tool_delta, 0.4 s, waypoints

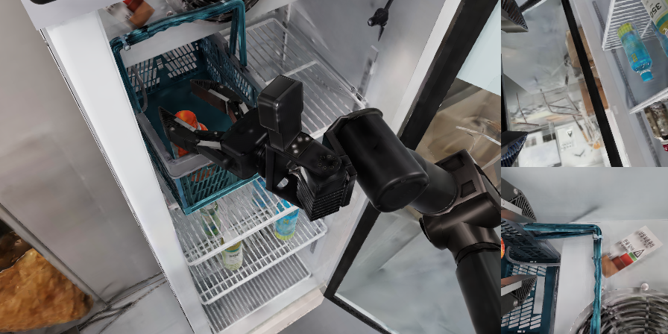R -104 447 416, -78 6 62, 62 1 78, 63. L 27 948 161, 71 29 64, 42 -91 -5, 106. Camera 1177, 0 83 56, 100 0 0

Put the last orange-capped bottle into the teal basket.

R521499477500500500501
